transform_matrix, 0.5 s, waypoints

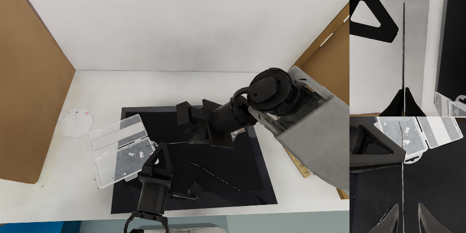R 442 14 122, -2 52 -85, 100 6 2, 23. L 422 84 102, 98 -19 -4, -4 -2 -100, 4. Camera 297 84 508, 46 -7 -88, -3 -100 6
right matrix: -0.057 0.998 -0.017 0.442 0.850 0.058 0.524 0.014 0.524 0.015 -0.852 0.122; gripper: 0.023
left matrix: -0.185 -0.043 0.982 0.422 -0.982 -0.016 -0.186 0.084 0.024 -0.999 -0.039 0.102; gripper: 0.004

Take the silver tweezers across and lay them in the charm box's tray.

right matrix: 0.213 0.957 0.199 0.390 0.747 -0.291 0.598 -0.074 0.630 0.022 -0.777 0.089; gripper: 0.024
left matrix: -0.129 -0.448 0.885 0.415 -0.983 -0.060 -0.173 0.129 0.130 -0.892 -0.432 0.095; gripper: 0.000
